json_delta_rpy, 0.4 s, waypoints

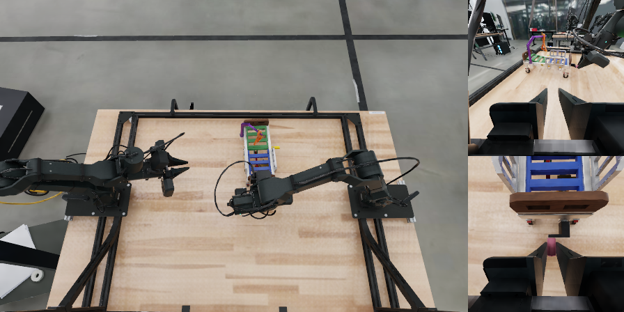R 10 -76 52, 42 2 -91, 6 -100 0, 13. L 85 185 128, 28 -90 -35, -96 -29 -1, 17. Camera -318 14 1017, 44 1 -90, 1 -100 0

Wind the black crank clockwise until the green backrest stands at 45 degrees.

{"right": {"position": {"x": 1.0, "y": -22.9, "z": 16.7}, "rotation": {"roll": 0.0, "pitch": -0.1, "yaw": 0.1}, "grip": 0.00}, "left": {"position": {"x": 0.1, "y": 0.1, "z": -0.2}, "grip": 0.20}}
